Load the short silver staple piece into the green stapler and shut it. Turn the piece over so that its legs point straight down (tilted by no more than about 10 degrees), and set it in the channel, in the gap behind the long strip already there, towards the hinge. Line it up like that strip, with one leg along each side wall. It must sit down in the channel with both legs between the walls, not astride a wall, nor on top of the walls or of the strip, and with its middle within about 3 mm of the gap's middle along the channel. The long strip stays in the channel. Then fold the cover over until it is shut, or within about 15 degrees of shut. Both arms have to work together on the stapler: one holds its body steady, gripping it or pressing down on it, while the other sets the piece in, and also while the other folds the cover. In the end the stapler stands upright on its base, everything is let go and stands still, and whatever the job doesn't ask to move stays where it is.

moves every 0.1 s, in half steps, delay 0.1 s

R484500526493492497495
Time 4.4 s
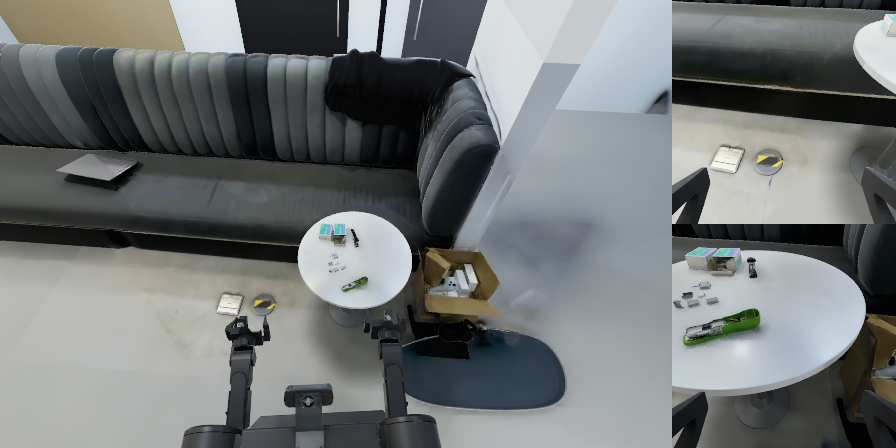C552 R539794380497533594600500503099e554795263 L421796375494535593600501506099e416795254

R466502551483482494495 L497496501
R470492563487482494492 L497496501
R469498560488482492492
R462514555481478494492
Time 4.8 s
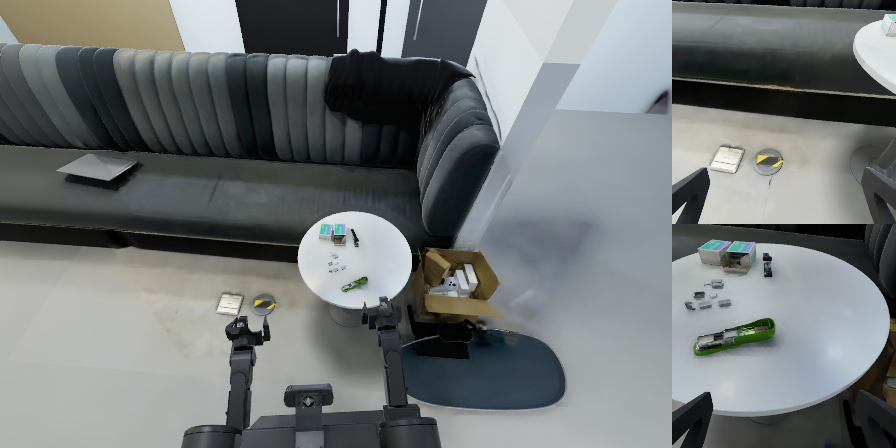C552 R534792390488542590599499514088e556794274 L421796375494535593600501506099e416795254

R466512553483480494492
R472504558484482491492
R466514557480480491492
R467512553483482494492
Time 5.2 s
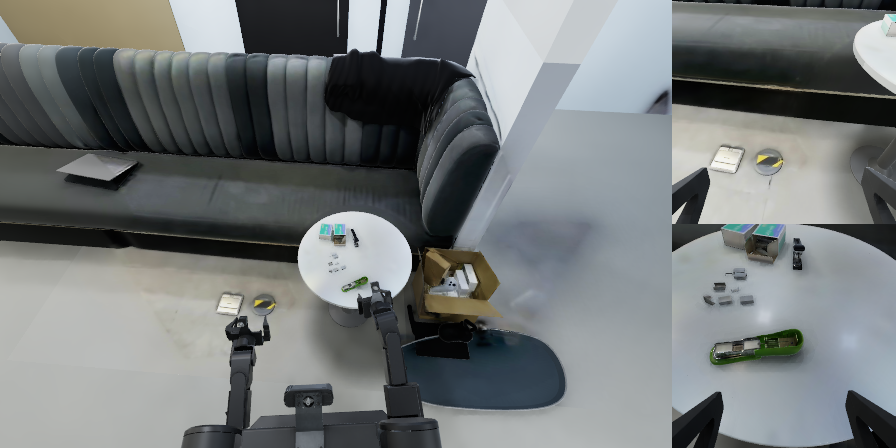C552 R526792400477554581596498529076e558791289 L421796375494535593600501506099e416795254

R469510554483484494492
R468516556480480491492
R472514553484482493492
R472512553485486493492
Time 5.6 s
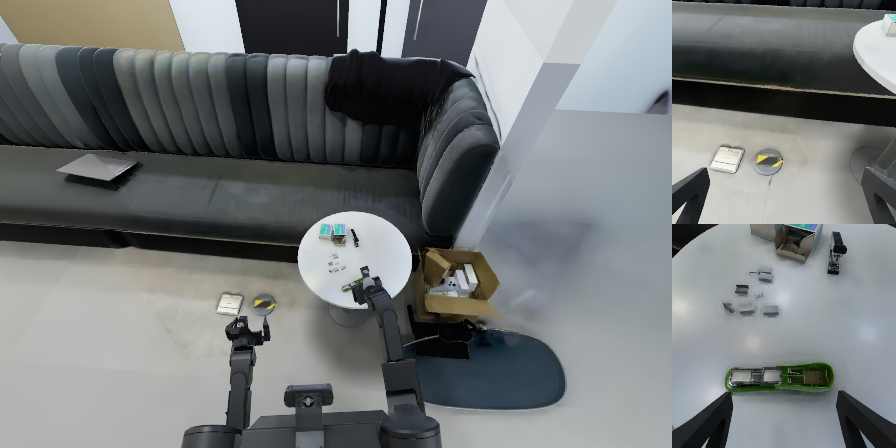C552 R519791411469562572591499541064e558784305 L421796375494535593600501506099e416795254

R466522551481484494492
R459520552483484494492
R461518557491492496492
R452528558494496499492
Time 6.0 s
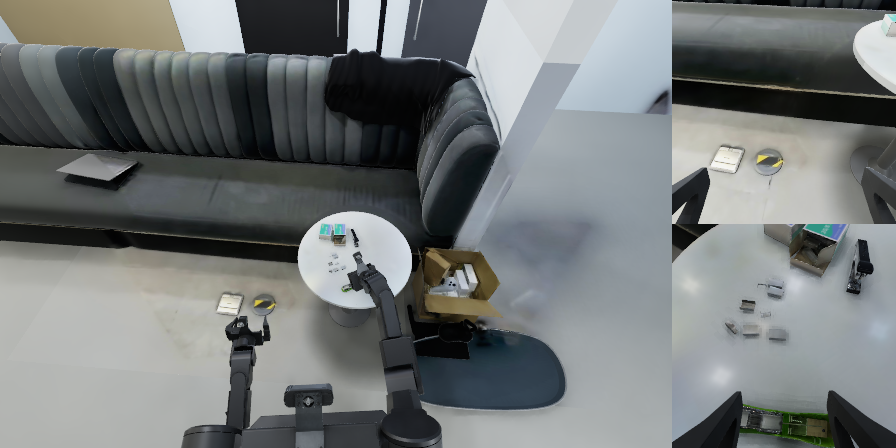C552 R514792422465568565588500548051e556777319 L421796375494535593600501506099e416795254

R453534551495498498492
R457532553495498498492
R458532554495498498492
R460532555494500495492
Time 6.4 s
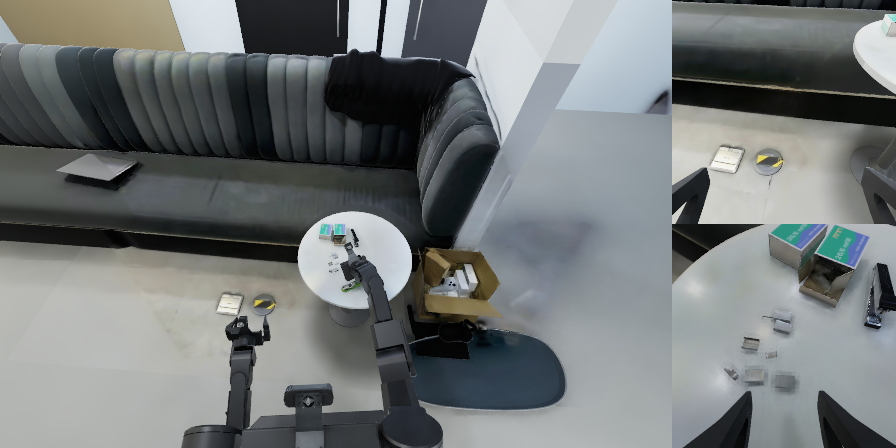C552 R506795434464567564587501549039e549768330 L421796375494535593600501506099e416795254

R463532545494498495492
R467534534493498497492
R478534525494500495492
R486530511494498495492
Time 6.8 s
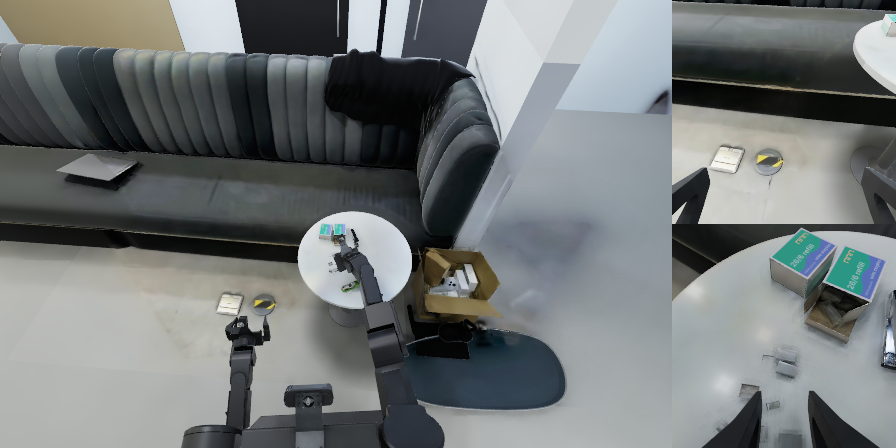C552 R499797443464568564587501549026e544759339 L421796375494535593600501506099e416795254

R488528501495498496500
R493526501
R494528495
R493524492
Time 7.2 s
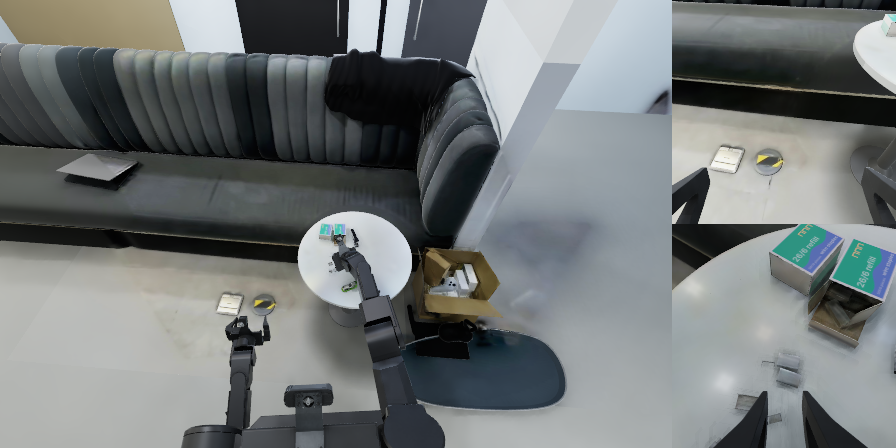C552 R498801444464569563587501549022e542756342 L421796375494535593600501506099e416795254

R496522489497498497500
R497528488495498496500
R496524489
R497526488
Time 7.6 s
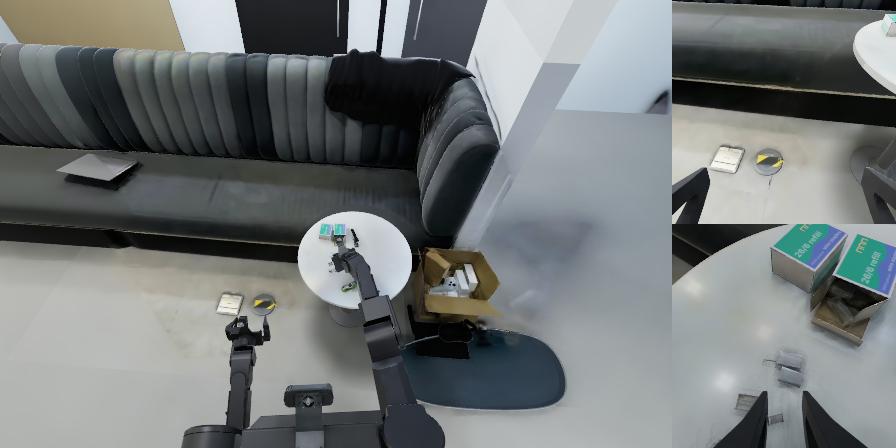C552 R498802444464569563587501549022e542755342 L421796375494535593600501506099e416795254

R495526487
R494524489
R497524488
R497526488
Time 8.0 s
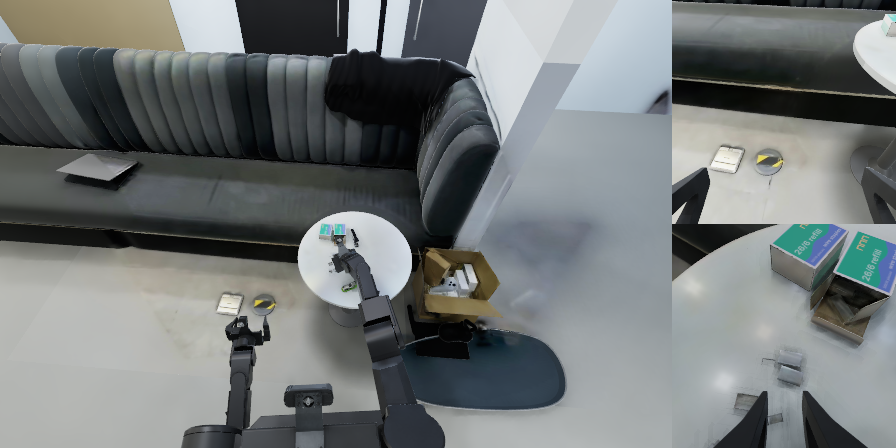C552 R498802444464569563587501549022e542755342 L421796375494535593600501506099e416795254

R495524487
R497524488
R495522487
R496520489
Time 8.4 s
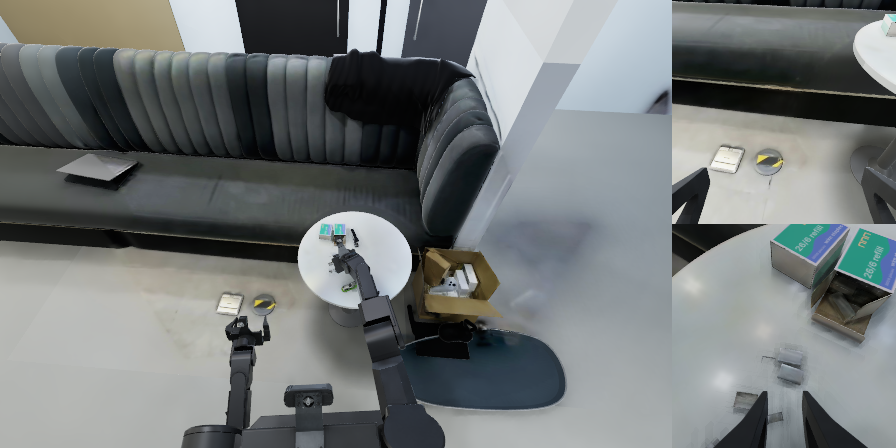C552 R498803443464569563587500549022e542755342 L421796375494535593600501506099e416795254

R496512494
R499504497
hold
hold
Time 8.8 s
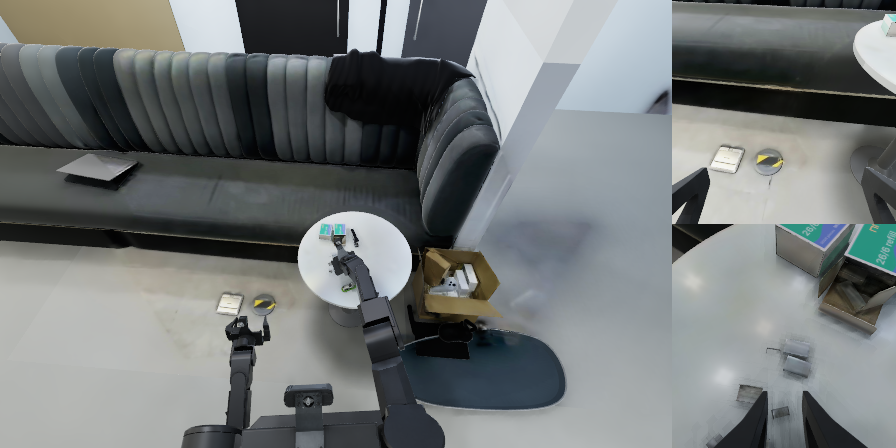C552 R498805442465570562587501549022e541756341 L421796375494535593600501506099e416795254

R501502498
R502504496
R502506496
R501502498
R502498501
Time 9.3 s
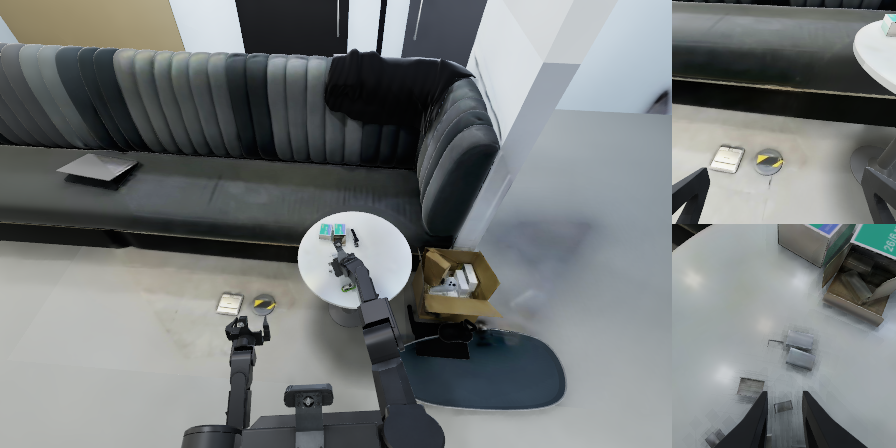C552 R498807441465571561587501549022e541757341 L421796375494535593600501506099e416795254

R503500499
R503500499
R502500501
R503500503
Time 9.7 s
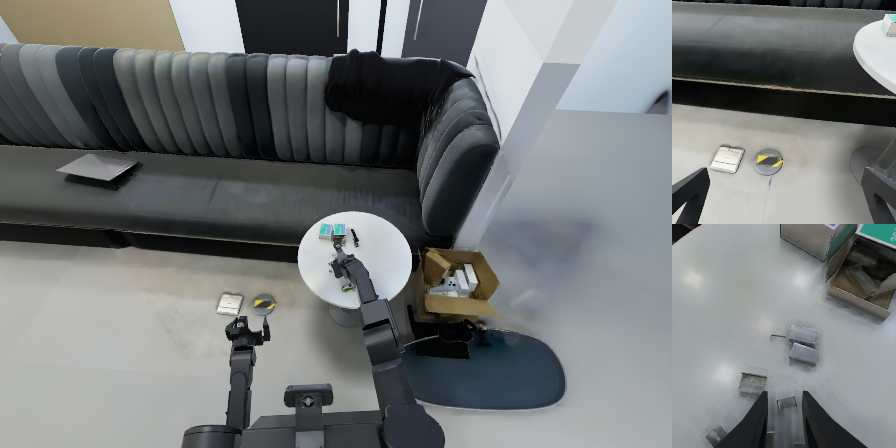C552 R498809441464571561587501550022e541758340 L421796375494535593600501506099e416795254

R504500502
hold
R504500502
R504500502
R504500502
R504500502
R504500502
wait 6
R500502500
R500504500
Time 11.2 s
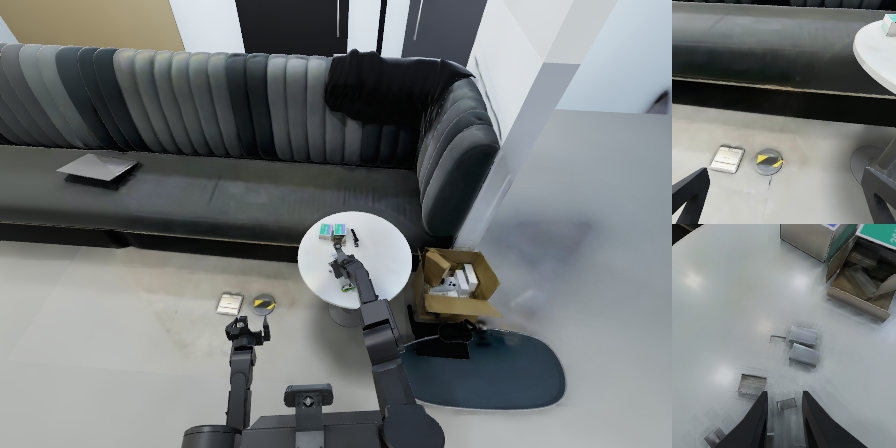C552 R498809441464570562587501550022e541758340 L421796375494535593600501506099e416795254

hold
hold
R500498500500500500495
R500498500500500500495
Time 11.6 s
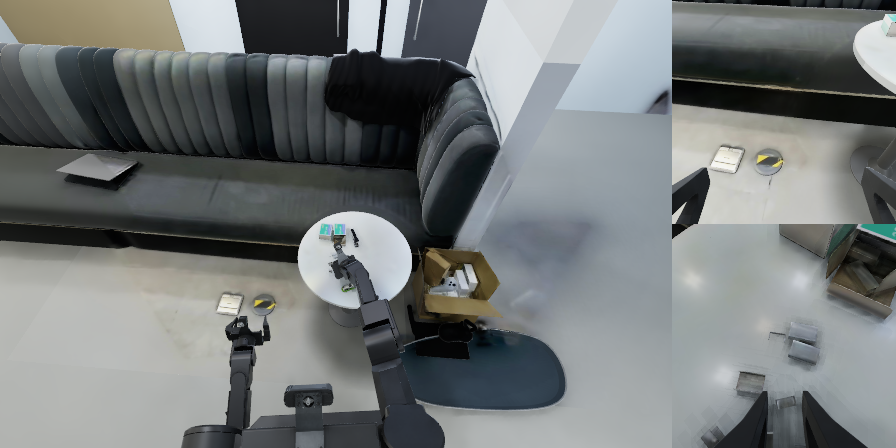C552 R498810441465570561587501549020e541758340 L421796375494535593600501506099e416795254

R499496502502500501492
R499496502502500501493
R499496502500500500494
R499498502500500500495
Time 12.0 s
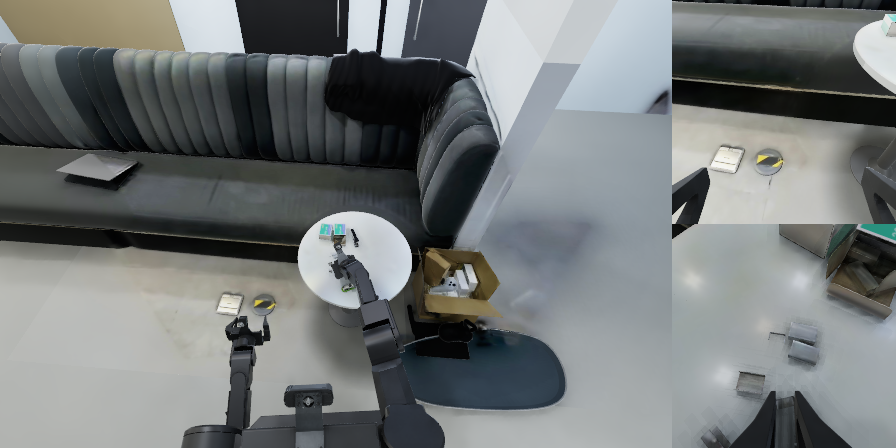C552 R498810441465570562587501549011e541758340 L421796375494535593600501506099e416795254

R500500500499500502495
R500500500500500500495
R500500500500500500506
hold
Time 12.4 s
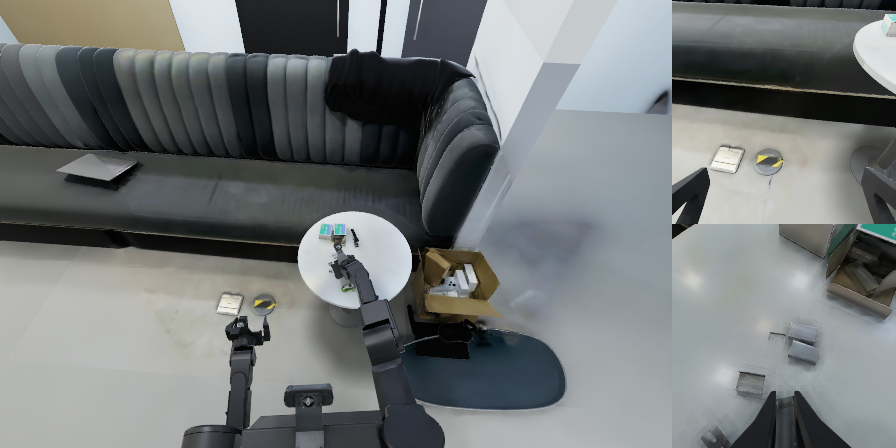C552 R498810441465570562587501549011e541758340 L421796375494535593600501506099e416795254

hold
hold
R500486500
R500470500
R501454492501496498500
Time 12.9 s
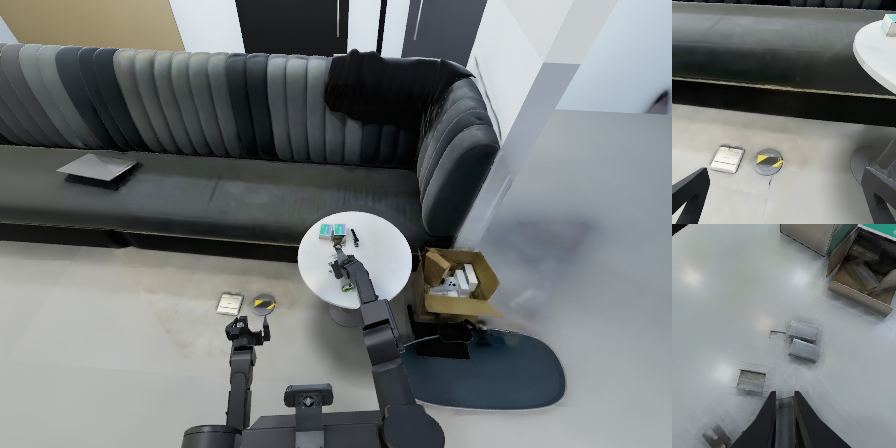C552 R498808440465572560586500550011e542759340 L421796375494535593600501506099e416795254

R510456478499494493500
R525464463496488485500
R530464452492480479500
R529464456493478477500
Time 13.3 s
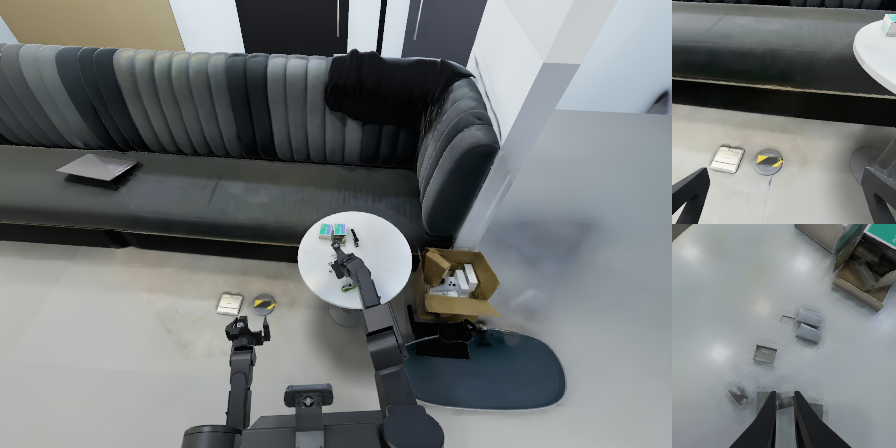C552 R501802432469580551581494558011e546762337 L421796375494535593600501506099e416795254

R524472460494480475500
R518486455492478474500
R517496453489478475500
R523498453488478473500
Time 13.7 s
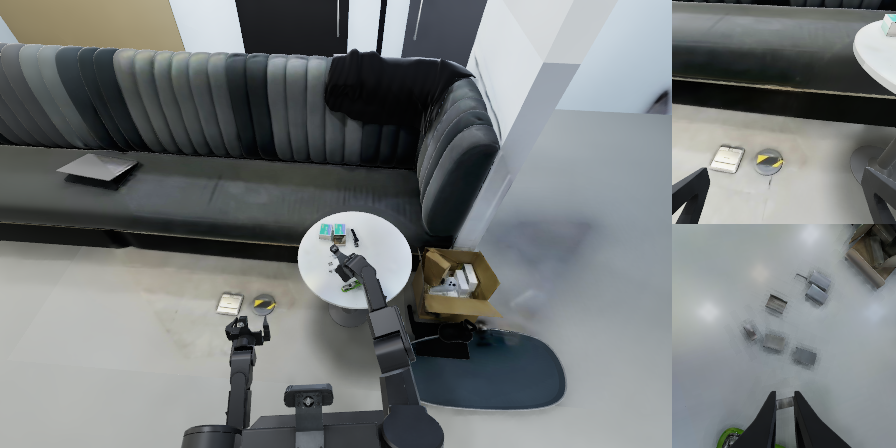C552 R505798424478589540569485571011e551763335 L421796375494535593600501506099e416795254

R522496455488478473500
R520494456490478474500
R520494456490478474500
R520496454487478475500
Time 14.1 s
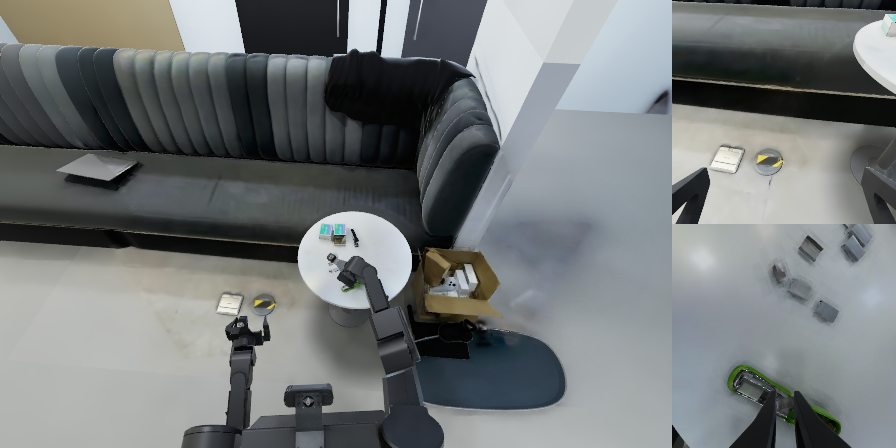C552 R510797415492595529553479582011e554762335 L421796375494535593600501506099e416795254

R522498455487478475500e525488502
R521500459488478473500e549458518
R527498464490476469500
R530492483491476465500
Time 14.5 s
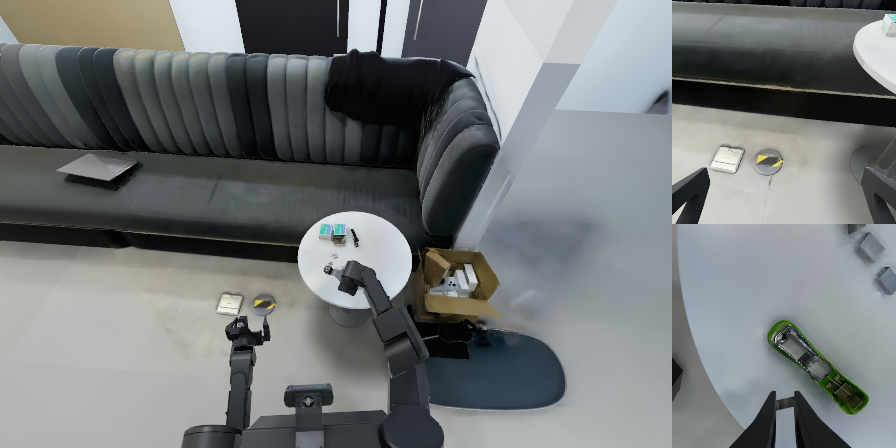C552 R512800404505599516536483592011e559755338 L421796375494535593600501506099e416795254

R523492493494476464500e517402549
R514506493491476467500
R516518494487476466500
R513524495485482469500e459444537
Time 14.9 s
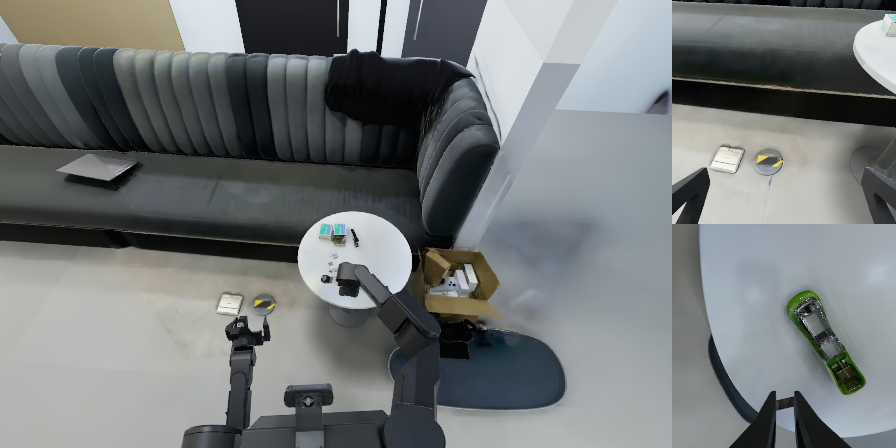C552 R516800402524596512515484598011e561740346 L421796375494535593600501506099e416795254

R503516497488480468500
R503510499487478470500
R504516495484480471500
R509514500487480470500
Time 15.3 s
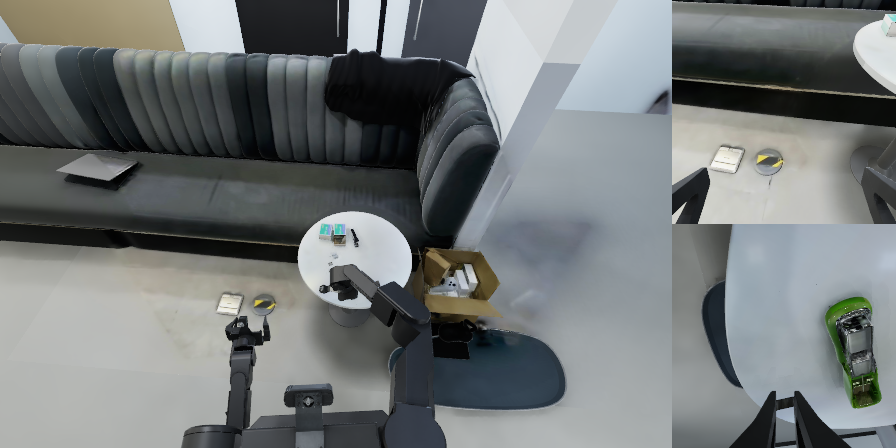C552 R516804400542591508496493600011e551733351 L421796375494535593600501506099e416795254

R508512501488480468500
R505510502493490482500e449476512
R502508505501500494500
R507504508
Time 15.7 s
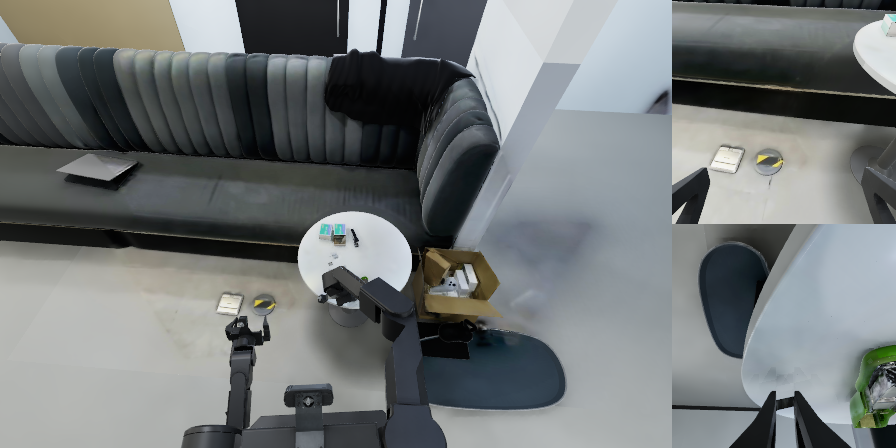C552 R516808399552585507486500599011e542729353 L421796375494535593600501506099e416795254

R506508505
R506510505e477478507
R504512502e473476507
R500500500500500500500
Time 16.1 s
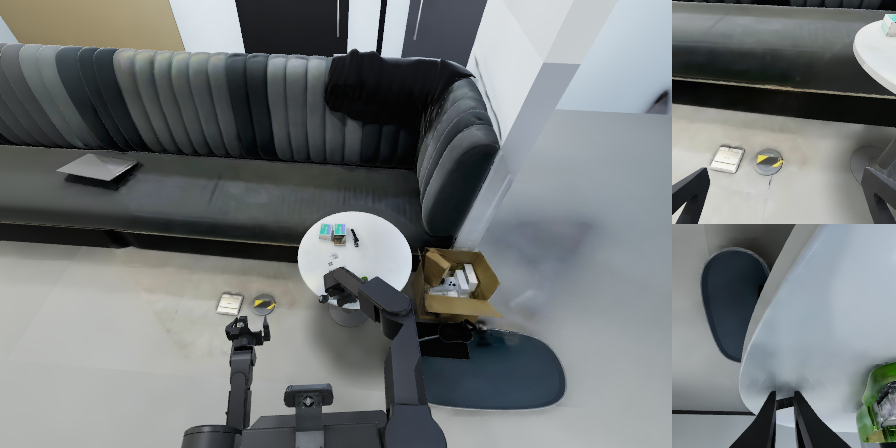C552 R517810399550586506488500599011e540728354 L421796375494535593600501506099e416795254

R500500500
hold
hold
hold
